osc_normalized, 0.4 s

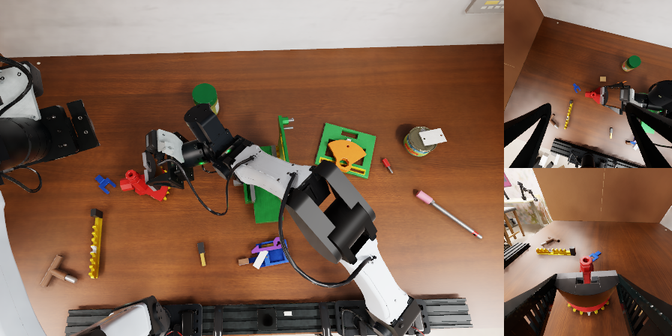R 335 263 116, -14 94 -31, 99 14 -4, 78. L 301 334 351, 52 16 -84, 29 -96 0, 97. Camera 67 31 785, 36 0 -93, -2 -100 -1

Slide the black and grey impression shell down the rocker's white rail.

[-0.002, -0.002, -0.006, 0.002, -0.004, 0.000, 0.15, 0.000, 0.000, 0.000, 0.000, 0.000, 0.000, -1.00]
